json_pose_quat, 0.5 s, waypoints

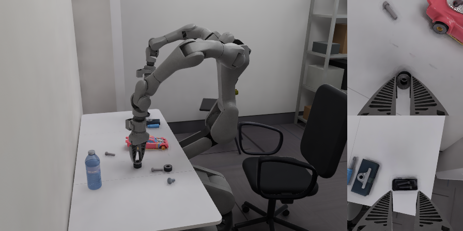R 456 -505 140, 15 5 -99, 32 -95 0, 63. L 523 292 45, 8 -13 -99, -82 -58 1, 34. Camera 485 1786 829, -10 -93 -34, -99 10 0
{"right": {"position": [0.456, -0.505, 0.140], "rotation": [0.012, -0.984, -0.159, -0.077], "gripper": 0.063}, "left": {"position": [0.523, 0.292, 0.045], "rotation": [0.038, 0.886, -0.458, 0.067], "gripper": 0.034}}

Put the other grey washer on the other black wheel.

{"right": {"rotation": [0.012, -0.984, -0.160, -0.076]}, "left": {"position": [0.524, 0.289, 0.040], "rotation": [0.039, 0.886, -0.457, 0.069], "gripper": 0.027}}
